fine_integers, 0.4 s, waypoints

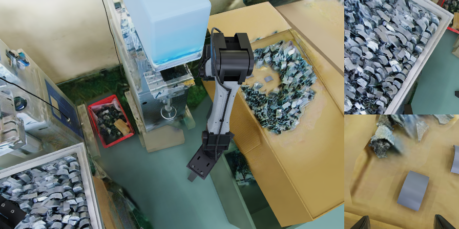R 145 -596 -28, -22 -77 -60, -97 26 2, 46. L 270 271 296, 44 0 -90, 1 -100 0, 98. Camera 0 22 808, 23 -32 -92, -79 -61 1
14507,-59587,-2773,14160,-18215,6774,4568,27046,27147,29613,30603,96,7078,9818

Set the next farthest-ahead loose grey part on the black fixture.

12328,-62756,-5498,9909,-19995,4865,4600,27054,27152,29635,30600,99,7094,9820
